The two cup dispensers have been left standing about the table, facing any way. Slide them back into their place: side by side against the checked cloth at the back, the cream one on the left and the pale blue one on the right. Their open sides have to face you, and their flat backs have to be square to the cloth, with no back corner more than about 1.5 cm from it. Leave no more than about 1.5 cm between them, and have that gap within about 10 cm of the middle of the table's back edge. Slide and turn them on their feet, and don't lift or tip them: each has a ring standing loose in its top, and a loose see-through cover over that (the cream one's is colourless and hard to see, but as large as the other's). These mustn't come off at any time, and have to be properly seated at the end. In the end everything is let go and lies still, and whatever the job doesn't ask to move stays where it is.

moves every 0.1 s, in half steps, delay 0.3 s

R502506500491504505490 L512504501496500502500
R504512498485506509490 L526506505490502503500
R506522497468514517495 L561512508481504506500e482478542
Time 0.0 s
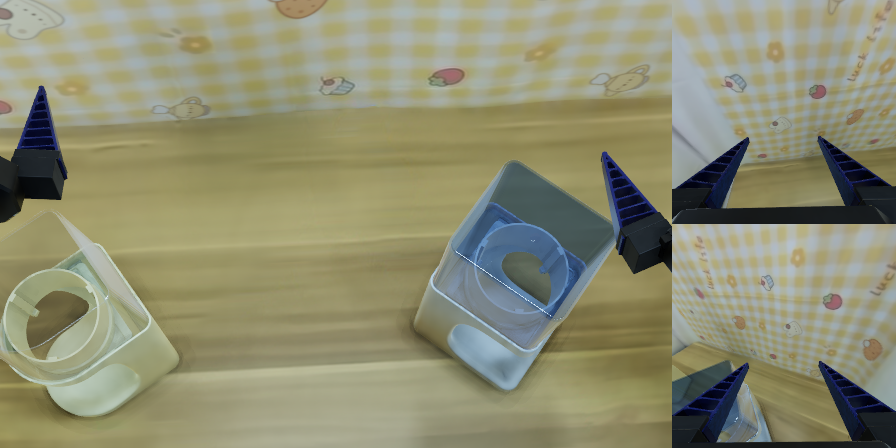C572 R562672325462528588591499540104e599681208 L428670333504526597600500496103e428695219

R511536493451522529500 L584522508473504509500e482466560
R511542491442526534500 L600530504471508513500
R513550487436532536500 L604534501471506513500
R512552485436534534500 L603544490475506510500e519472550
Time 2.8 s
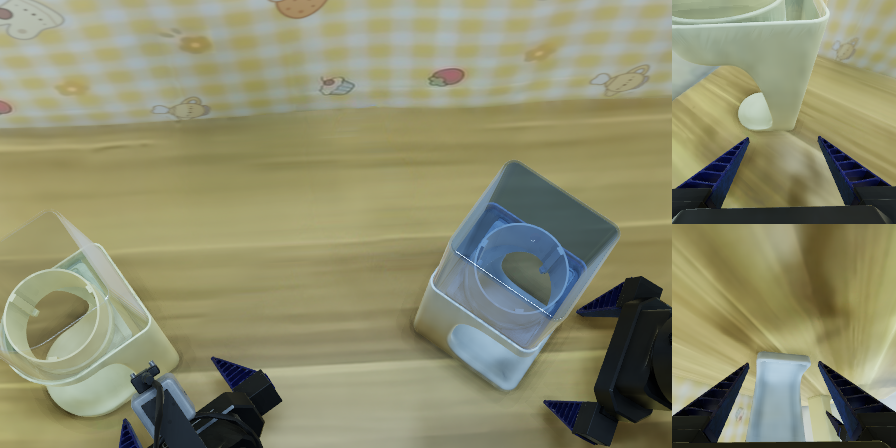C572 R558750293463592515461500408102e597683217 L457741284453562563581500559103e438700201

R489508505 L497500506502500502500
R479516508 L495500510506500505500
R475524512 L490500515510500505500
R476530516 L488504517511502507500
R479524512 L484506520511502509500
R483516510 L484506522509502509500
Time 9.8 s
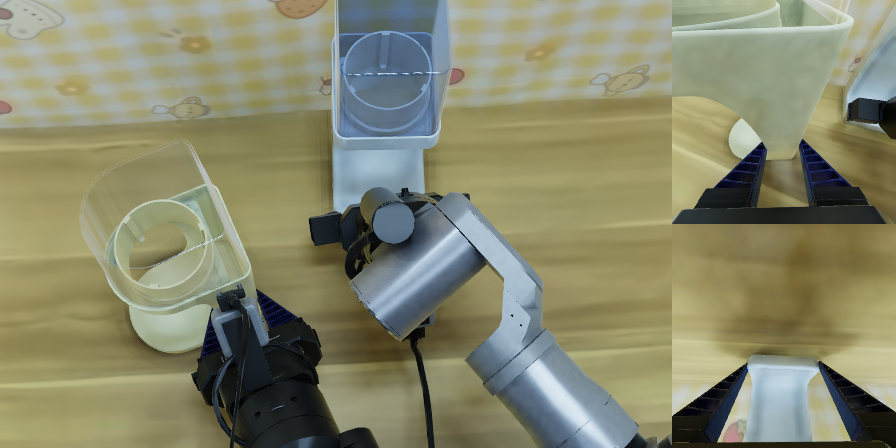C572 R510756336493591540402500483102e557686251 L472743308466549580592500539045e439695222

R500500500498498500514 L500502500500500500534
L500500500500500500534
L500504498500500500525
R502502498 L500506498500500500507
L498504498
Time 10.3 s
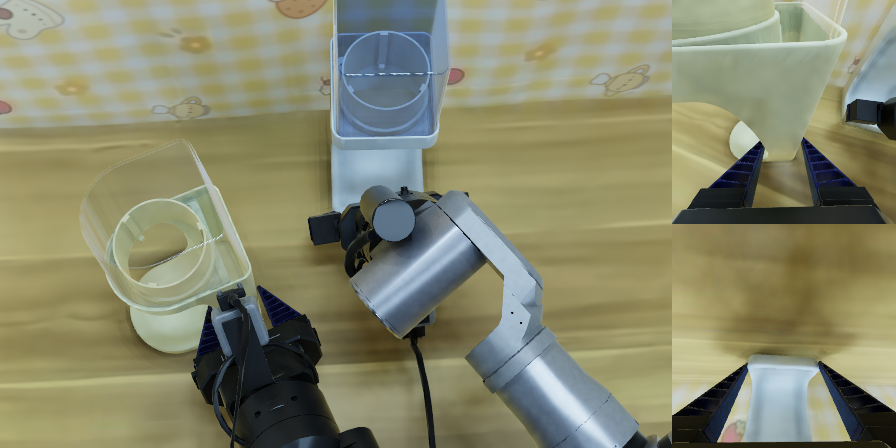C572 R510756336492592540402500482103e557685252 L472742308466549581592500539062e439695222

hold
hold
R501500492 L502502496
R499500486 L503500492
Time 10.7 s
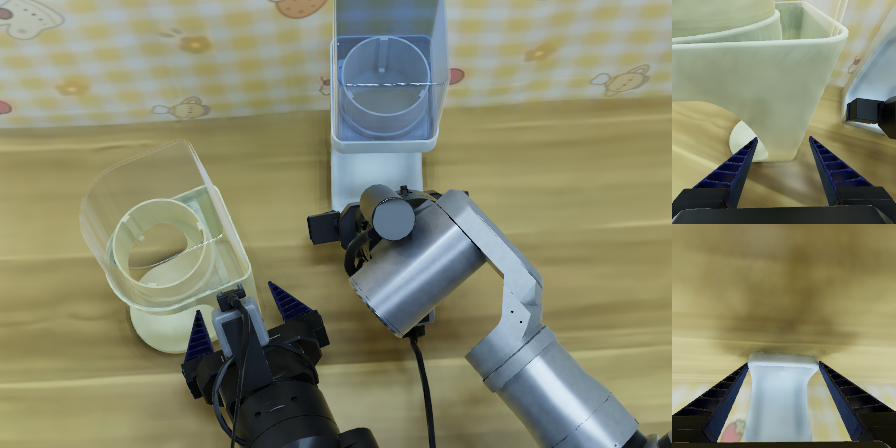C572 R510756336492592540402500482103e557685252 L472742308466548581592500539078e439695222

R500494458 L505498470499496492500
R501486432 L507494448497492486500
R505480432500494500500 L491496435498480460512
R510472443500490500500e549506473 L473496431499470436512
R516476459500490502500e548500483 L458498439495462429513e437504427
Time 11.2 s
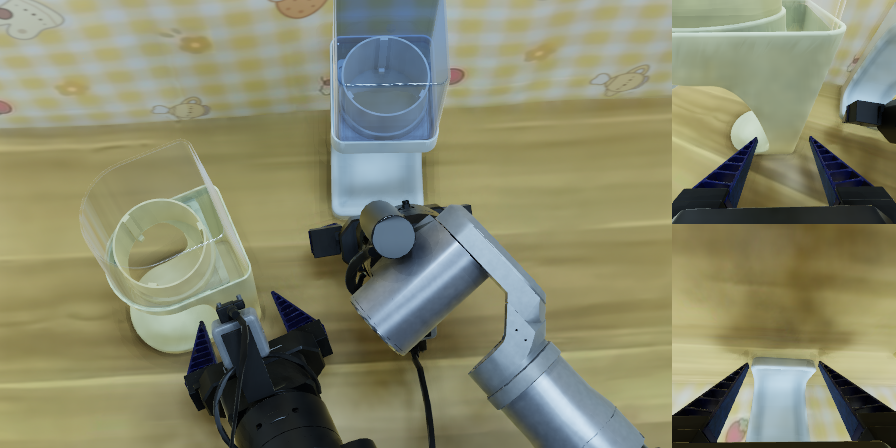C572 R511755330493592539402500482103e560687248 L473742304467550580591497540078e438696219

R515480469500490502500 L459500452496458425508
R519484476500492500500 L455500465498456425511
R520486480500490500500 L449504471495454427508
R522488480498490502500 L447506485491450427505
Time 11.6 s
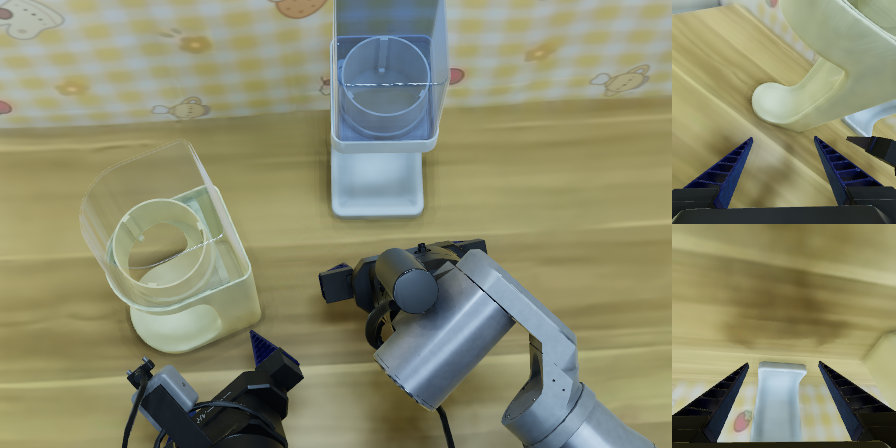C572 R513750319490592538403500476103e569689242 L468743290476566571569460561094e429698206

R524488482498490502500 L446510495489450427500
R526488485500490500500 L448510515487456426500
R526488485500488500500 L449516529483460426500e471486485
R522490484500488502500 L453516549480476438500e463486530
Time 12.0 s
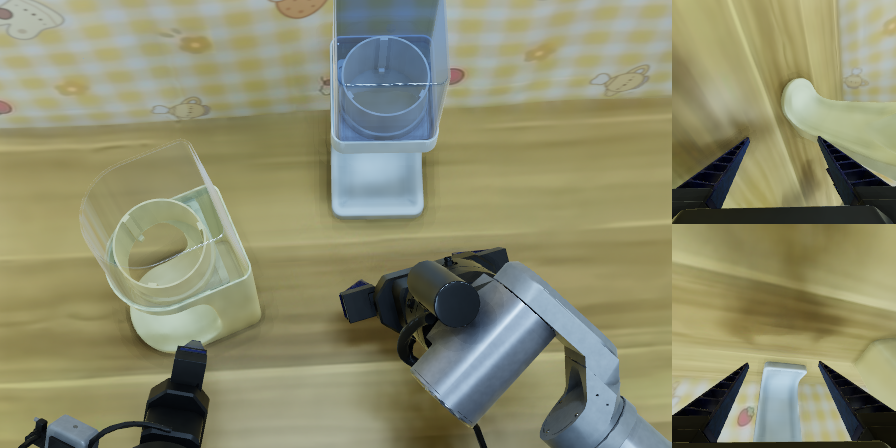C572 R517748315488592537404499470103e575689240 L460744285492578562521441578102e421696192

R511494493 L468512537487492467500
R511494491502496500500 L469508549487498469500
R505494492 L489508531487502471500
R507498495500496502500 L462504554478512480500
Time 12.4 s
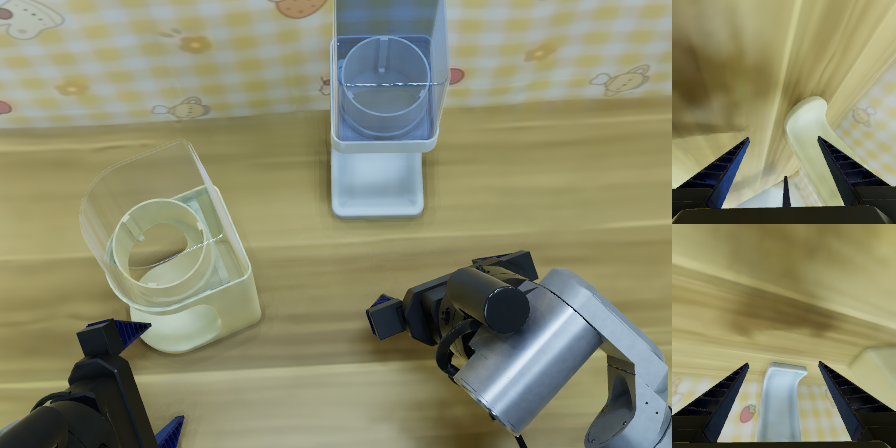C572 R523746312484592535407499462103e582686237 L452748290524582552469456584102e413692192

R507496493500494502500 L478510556465528472500
R508496497 L466500557477516486500
R500498498e499504490 L473500531476514496500
R500498498e499504490 L472500523470524501500
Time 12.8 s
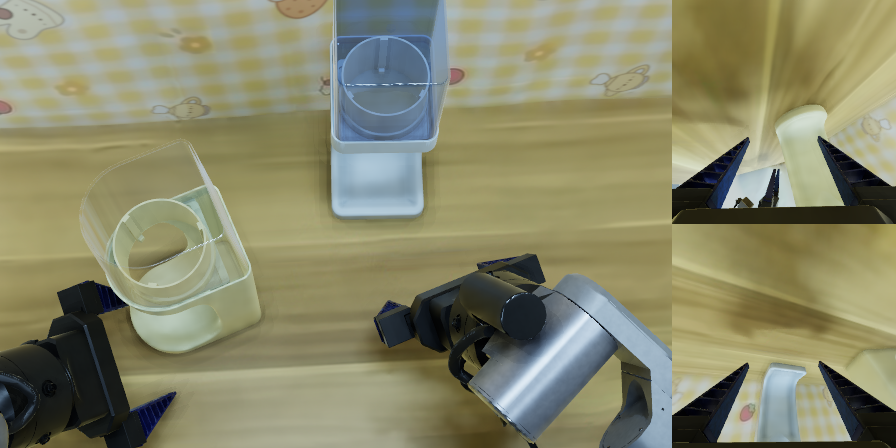C572 R525745310483592534409498460103e585686236 L450750298546582535470478593102e407688207

R498498496 L473494527479518504500
L484496515485510505500
L494502499492506503500
L500498504
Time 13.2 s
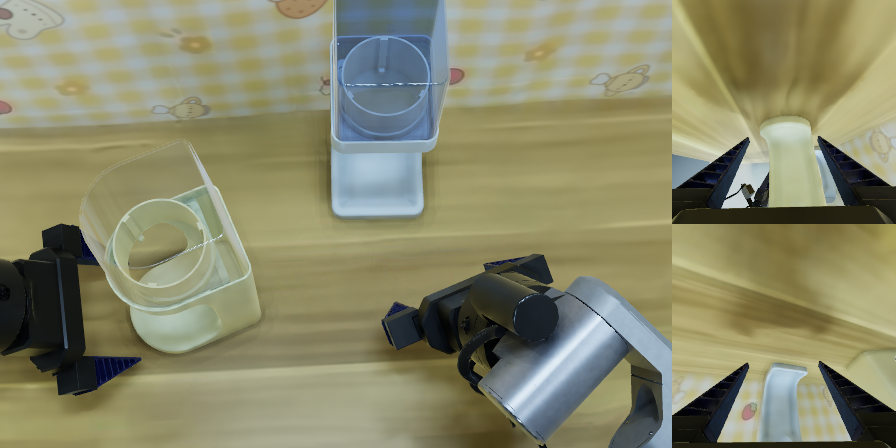C572 R526745310483592535409498459103e586686235 L444749306552584513483495598103e408678232

hold
hold
hold
hold
